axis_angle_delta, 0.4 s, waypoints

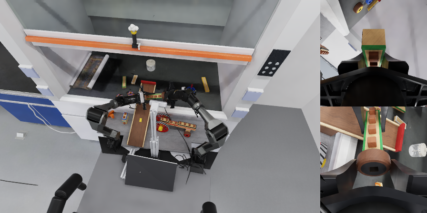R 262 -15 209, 43 57 -69, 75 20 63, 51. L 271 70 170, 45 -89 -12, 68 24 69, 31. Camera -461 -101 1108, 57 10 -82, 17 -98 1

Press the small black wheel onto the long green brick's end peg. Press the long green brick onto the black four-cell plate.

right position: 0.1 -0.2 0.2; rotation: 0.41 0.65 -0.64 2.3; gripper: 3.6
left position: 0.9 0.6 -1.5; rotation: 0.51 0.52 0.69 3.5; gripper: 1.6
